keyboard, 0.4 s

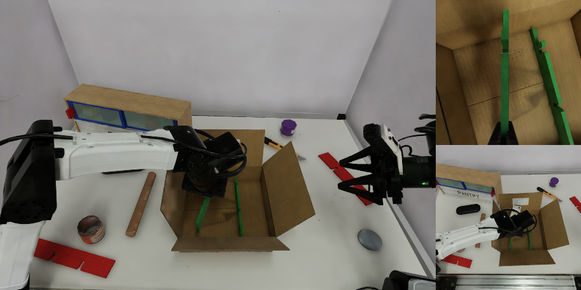R 268 405 366, -85 42 32, -36 -1 -93, 63. L -10 561 450, 11 89 43, 97 0 -25, 5. Camera 678, 1 67 74, 100 -2 0

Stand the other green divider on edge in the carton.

L> a1 f14 x5
